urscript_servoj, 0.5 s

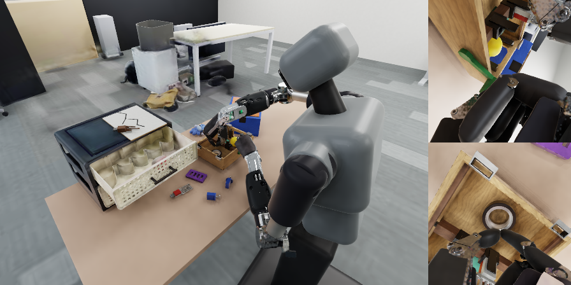R joints -92 -35 77 -75 5 31 43, 424 -31 72, 0 0 -100, 83 56 0, 0, tips 24 39 154, 9 47 146, -2 34 79, -16 33 80, -26 24 71. L joints -26 -6 -40 -97 -70 14 3, 318 -115 101, 60 -72 -35, 50 -1 87, 0, tips -24 39 155, -10 47 144, 2 34 81, 17 33 81, 27 23 72. Camera -56 613 679, 49 -64 -59, -80 -61 0
servoj([-1.6008, -0.6099, 1.3498, -1.3085, 0.0900, 0.5390, 0.7503]) # right
rq_move(255) # right
set_thumb([0.024, 0.039, 0.154]) # right
set_index([0.009, 0.047, 0.146]) # right
set_middle([-0.002, 0.034, 0.079]) # right
set_ring([-0.016, 0.033, 0.080]) # right
set_little([-0.026, 0.024, 0.071]) # right
servoj([-0.4539, -0.0987, -0.6904, -1.6890, -1.2229, 0.2365, 0.0493]) # left
rq_move(255) # left
set_thumb([-0.024, 0.039, 0.155]) # left
set_index([-0.010, 0.047, 0.144]) # left
set_middle([0.002, 0.034, 0.081]) # left
set_ring([0.017, 0.033, 0.081]) # left
set_little([0.027, 0.023, 0.072]) # left

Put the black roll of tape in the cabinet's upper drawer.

servoj([-1.6182, -0.6153, 1.3761, -1.3121, 0.0577, 0.5411, 0.7297]) # right
rq_move(85) # right
set_thumb([0.023, 0.003, 0.163]) # right
set_index([0.010, 0.076, 0.151]) # right
set_thumb([-0.024, 0.038, 0.155]) # left
